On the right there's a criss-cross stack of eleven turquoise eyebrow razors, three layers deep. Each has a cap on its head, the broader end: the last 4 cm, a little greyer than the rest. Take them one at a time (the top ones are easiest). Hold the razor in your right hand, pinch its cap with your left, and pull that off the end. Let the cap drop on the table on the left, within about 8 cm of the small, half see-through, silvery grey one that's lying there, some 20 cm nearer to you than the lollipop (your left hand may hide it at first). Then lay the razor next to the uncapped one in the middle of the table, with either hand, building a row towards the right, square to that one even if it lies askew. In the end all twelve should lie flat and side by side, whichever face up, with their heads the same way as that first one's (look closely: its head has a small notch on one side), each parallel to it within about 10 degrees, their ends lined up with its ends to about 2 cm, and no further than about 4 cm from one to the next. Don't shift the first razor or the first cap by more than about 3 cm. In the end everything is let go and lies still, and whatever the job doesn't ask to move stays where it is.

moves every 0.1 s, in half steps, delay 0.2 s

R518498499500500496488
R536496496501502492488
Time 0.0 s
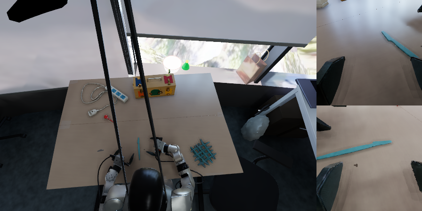C562 R485747313409532525525497597082e542729259 L453747304537529588591507460082e437727219

R576486493503504482493
R603478489504506474500
R633470487504508466500
R645466484504508464500
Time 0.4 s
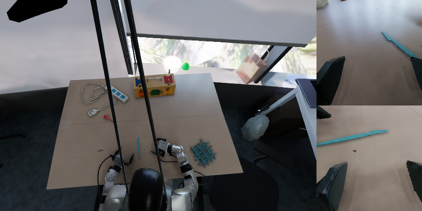C562 R494747312412541526526494596071e547727257 L453747304537529588591507460082e437727219

R655466485499508462500
R657464487497508462500
R659466487493506460500
R663468487491506457500
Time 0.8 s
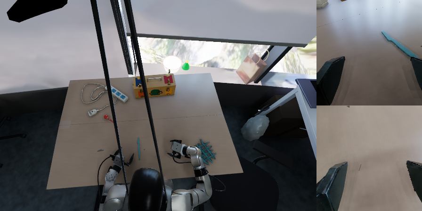C562 R524743309428564529527487595071e562716251 L453747304537529588591507460082e437727219

R666470489485502453500
R670470488480500449500
R656474489474494450500e513422539
R641484482467492450500e503410550
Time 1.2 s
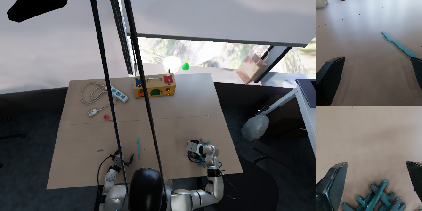C562 R549738307447581524524487596071e568705251 L453747304537529588591507460082e437727219

R605492481469492460500
R574506475470494474500
R543512477481498487500
R529506484491504493500
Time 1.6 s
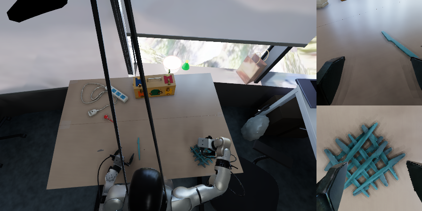C562 R569734307470595508514495599071e569692259 L453747304537529588591507460082e437727219

R517504487496506498500
R510496497
R508494501502506500500
R508494503504506500500
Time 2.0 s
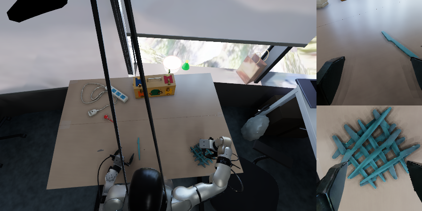C562 R572736304474597500511503599071e568689261 L453747304537529588591507460082e437727219

R506494504
R504494502
R504496502
hold
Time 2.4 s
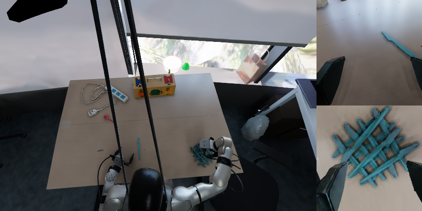C562 R573735304474597501513502599071e568689261 L453747304537529588591507460082e437727219

hold
hold
hold
R502502502500508502460
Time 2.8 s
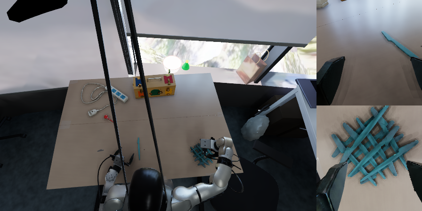C562 R574735304474597502514502599071e568689261 L453747304537529588591507460082e437727219

R506506502502518502460
R514512505504544506467
R519516507505562510486
R525518512509582515495
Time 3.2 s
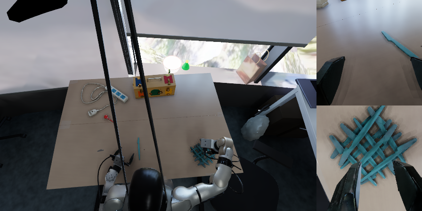C562 R574735304474596505521501598033e568689260 L453747304537529588591507460082e437727219

R531520514513594519500
R531518512517590521500
R527514512519580521500
R517508511517556517500
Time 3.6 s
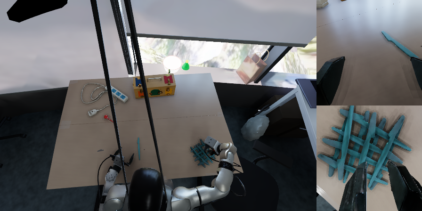C562 R579740306473593523565500576024e570689256 L453747304537529588591507460082e437727219

R511502509515538515500
R506498506509518507500
R506496504504508502500
R506496500
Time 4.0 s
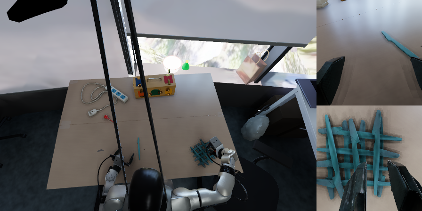C562 R581742307474588540586502552024e571690252 L453747304537529588591507460082e437727219

R504498498
R504498498
R504498498
R504500498
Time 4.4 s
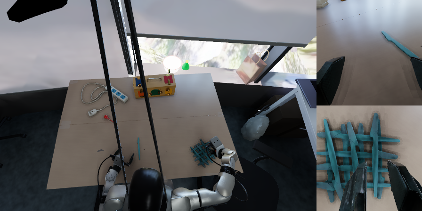C562 R581741308474587542587501550024e571690252 L453747304537529588591507460082e437727219

hold
hold
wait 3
R502516498 L500500500500500500460
R502532496 L500500500500500500460
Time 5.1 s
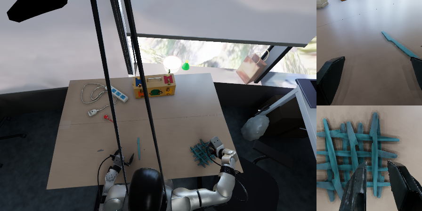C562 R582741308475587542587501550024e571690251 L453747304537529588591507460082e437727219

R502552498 L500500500500500500460
R502564500 L500500500500500500479
R502556500 L500500500500500500492
R504540500
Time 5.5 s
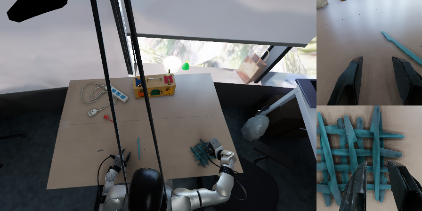C562 R582748307474587542587502549024e571693252 L453747304537529588591507460033e437727219

R504522500
R502514498
R500506498500498500476
R496504500500498502476
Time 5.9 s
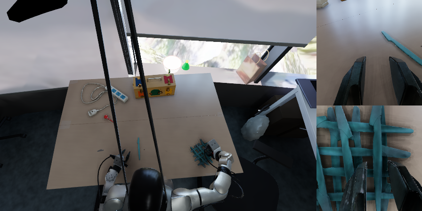C562 R582754307475587542587501549024e570697253 L453747304537529588591507460029e437727219

R496504500500498502489
R496504500498498500492
R496504500498498500492
R496504498498500500492
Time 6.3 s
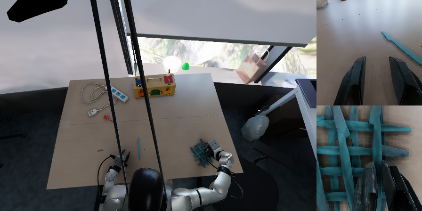C562 R583754308475587543587501549009e570697253 L453747304537529588591507460029e437727219

R498488498 L504498500498506500500
R498472498 L508496499496512500500
R464452496500486502492 L518492499492526503500
R430438497504474504492 L526484500490536503500
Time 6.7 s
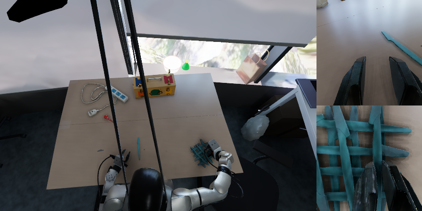C562 R583753307476588541587501549009e570695252 L454748304539530587590506457029e436726220

R379448496504456506492 L536480498486550505500
R347464496506448506492 L544478495482560507500
R333478495506442506492 L548476495481568511500
R333482491504442506492 L550476495481570513500
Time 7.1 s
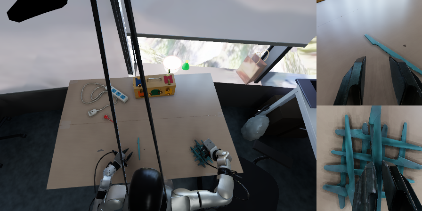C562 R566745305466587535574502567009e571690249 L460744304562537570573506432029e427724228

R335484491504440506492 L548480493481570515500
R341488487504440502492 L549484491479572515500
R345490485504442500492 L547484491481570517500
R349492484502444500492 L544486493483566519500
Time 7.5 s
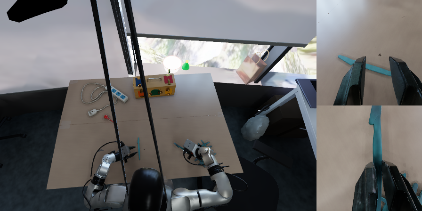C562 R540742304452584524549503587009e570690252 L469739304580547538540505408029e419721244

R365496483502448500492 L534494492485556519500
R381496486500454500492 L526496496489546519500
R417498490500468498492 L512500499493530515500
R445498494502478498492 L508498503497520510500
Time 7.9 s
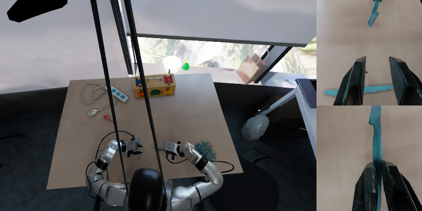C562 R512741302444583508516502599009e565697264 L478735303583556499499500400029e419716263

R478500500502490498492 L500500504500508506500
R490496503 L499494510
R496494504 L497494510
R494492504 L497492510
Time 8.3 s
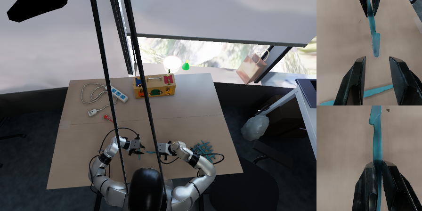C562 R503741300444583500504503600009e560699271 L480736301579560486486496401029e422714269

R494492504 L497492512
R494492504 L497490512
R496494502 L497492512
R498494502 L497494508
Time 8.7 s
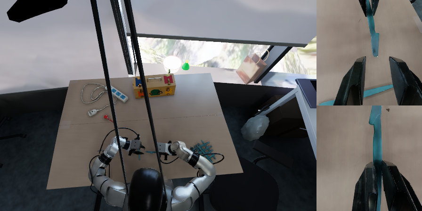C562 R503741300444583500504502600009e560699272 L480736301579560486486496401029e422714269

R498496500 L496496506
L498496504
hold
hold
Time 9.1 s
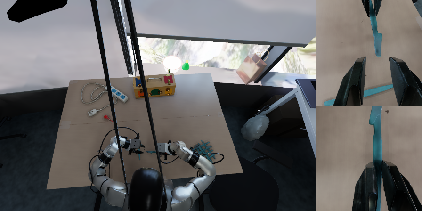C562 R503740301444583500503502600009e560699272 L480735302579560488487498401029e422714270

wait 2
L508506495
L516512493498500502500
L527520488498500504500
L535528486
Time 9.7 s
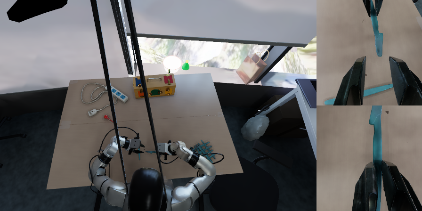C562 R503740300444583500503501600009e560699272 L480735303579561488487498401029e422714270

L533526488500500504500
L527522490
L520516493
L516512493
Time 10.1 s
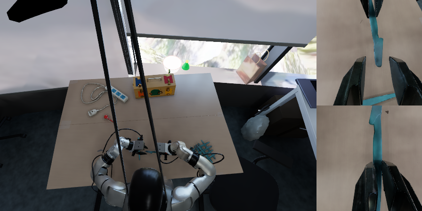C562 R503740300444583500503501600009e560699272 L485739301577562489488497401029e424716270

L512508493500502500471
L510504495500502498471
L508502495498502498485
L506502496498502498492
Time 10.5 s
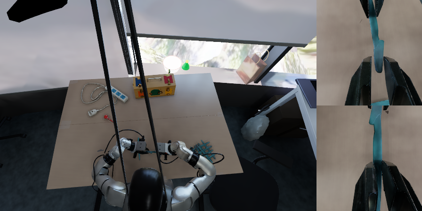C562 R503740301444583501503501600009e560699272 L486740301577563489488497401012e425717271

L506502494500502500492
L506502496500502500492
L498500496
L490498497
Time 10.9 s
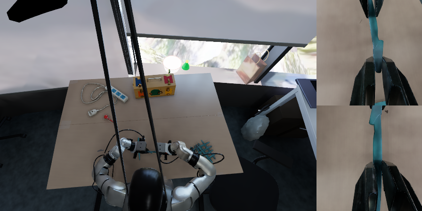C562 R503740301444583501503501600009e560699272 L487741301577563489488497401009e425717271

L470496498
L452492499
L438490502
R504500504 L436488502e466468476
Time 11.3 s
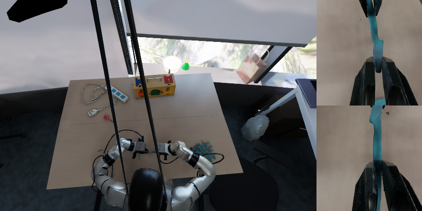C562 R502740300444583500502501600009e560699272 L484740301577563489488498401009e423716270

R496502500500512500492 L444486504e471466480
R490502497500522502492 L454486501
R471506490497546508492 L438494500500490496492
R459508489493566511492 L408498502500476498492
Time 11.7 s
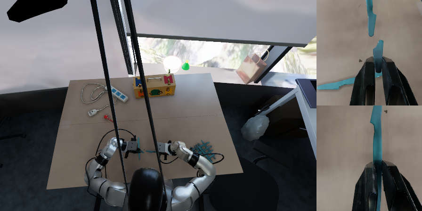C562 R503741301444583503507501600009e559701272 L474739301576564489488497401009e418711265

R448510496485588513492 L378502504502458502492
R450510503481598511492 L366502507506446502492
R450514507473598516492 L358502510508438503492e475452422
R441516512470604526492 L355498516512436503492e486462435
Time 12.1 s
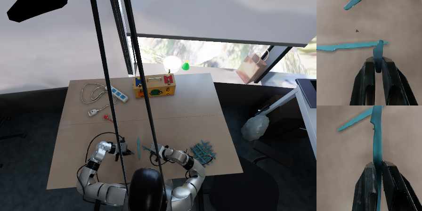C562 R493742301443578525547507588009e550715271 L456743298576565499505492400009e413707255

R429524511464604537492 L353496518510436505492
R431530517472598536492 L351500518510434505492
R447538518486572525492 L348506510504434506492
R465544514495546516492 L344512505502432506492
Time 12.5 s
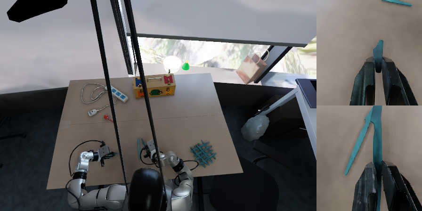C562 R482745304452575545586530542009e538727266 L431745298568568528542495410009e410702243

R480540507500520506492 L360520502500440506492
R478530498502504504492 L375528497498446504492
R481514491 L419534492496466504492
R481504487500494504492 L455544483492482503492
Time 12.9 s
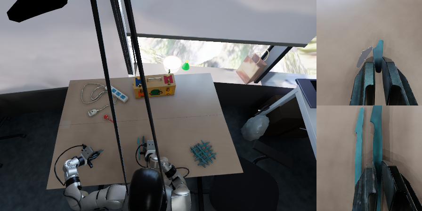C562 R478753308460574555591539514009e530732259 L407748301550568553573499432009e411704242

R483498487500494504514 L483530485494494502492
R485498487500494504510 L489516489494498502492
R485496487500496502506 L493506488
R485496487 L493504490
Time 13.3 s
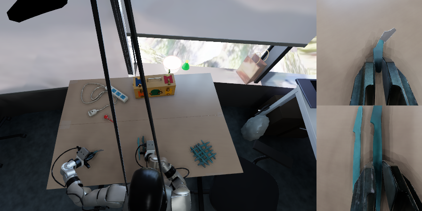C562 R477754308460573555591539514018e530732259 L400753300544569558580499440009e412708245

R491482489 L493502490
R495468492 L493502490
R538458493502490500500 L494502494
R578454495504482498500 L496500496
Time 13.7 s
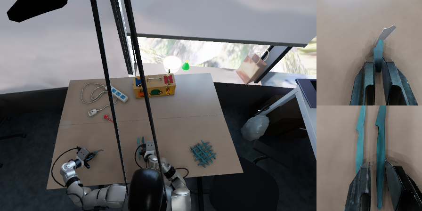C562 R477753307460573555591539515018e531732259 L399754300544569557580498440009e412708245

R620460494506474496500
R634464491506470496500
R646470490506468498500e616444466
R648474490506468498500e599438455
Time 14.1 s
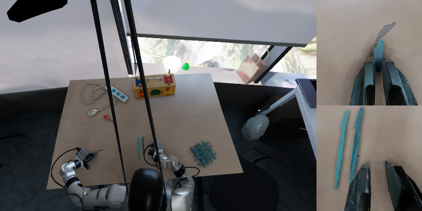C562 R493748307458574553591534524018e543728259 L399754299543570556581498441009e412708245

R650478494506470496500
R664482501507474487500
R668482500505478484500
R677482504507480479500
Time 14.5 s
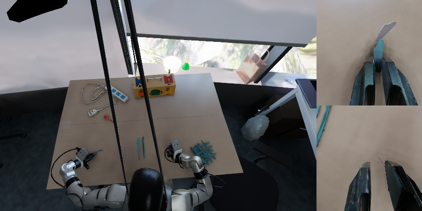C562 R519745304451575545585531543018e562716251 L399754299543570556581498441009e412708245

R669478508511480479500
R669482508510478475500
R659482507510484469500
R651486504506488464500
